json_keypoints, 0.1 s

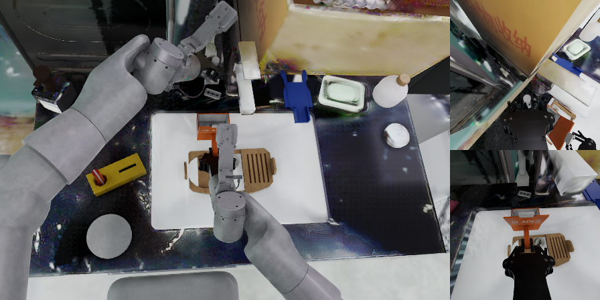R 470 -112 141, 76 0 -65, 0 -100 0, 14. L 654 -109 257, 50 -49 -71, -71 -71 0, 17. Camera 161 -5 1012, 34 -14 -93, -7 -99 13
{"right": {"points": [379.3, -111.6, 218.8, 470.3, -94.7, 140.5, 470.2, -128.8, 140.5]}, "left": {"points": [594.0, -49.9, 343.2, 640.5, -122.2, 257.4, 666.6, -96.2, 257.5]}}

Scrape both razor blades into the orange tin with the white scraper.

{"right": {"points": [382.8, -111.5, 218.9, 473.6, -101.4, 140.5, 473.6, -121.4, 140.4]}, "left": {"points": [594.0, -49.9, 343.2, 646.4, -116.3, 257.4, 660.6, -102.1, 257.5]}}
